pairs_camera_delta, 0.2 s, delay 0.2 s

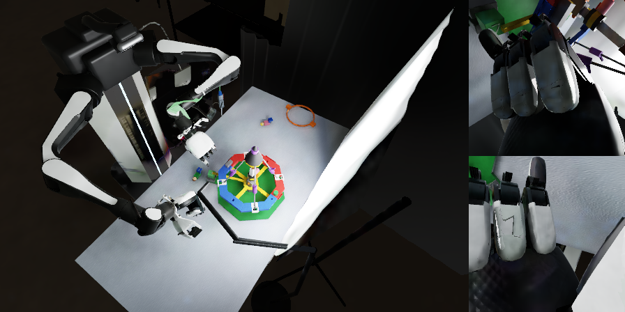R -147 255 954, 4 77 64, -25 62 -74, 90, tips 35 125 70, 36 9 77, 23 74 8, 39 72 -5, 53 72 -17. L -147 1 1099, -27 67 69, 75 60 -29, 56, tips 28 -113 74, 30 -32 77, 20 -74 9, 32 -73 -5, 47 -73 -20. Camera 1024, 0 -54 -84

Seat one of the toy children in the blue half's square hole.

R: position x=+0 y=+0 z=+0 rotation rx=+0.1 ry=+0.0 rz=+0.0 grip=+5 thumb thumb_x=+0 thumb_y=-1 thumb_z=+0 index index_x=+0 index_y=+1 index_z=+0 | L: position x=-16 y=+5 z=+20 rotation rx=+0.5 ry=+0.1 rz=+1.1 grip=+7 thumb thumb_x=+0 thumb_y=+0 thumb_z=+0 index index_x=+0 index_y=+0 index_z=+0 ring ring_x=+0 ring_y=+0 ring_z=+0
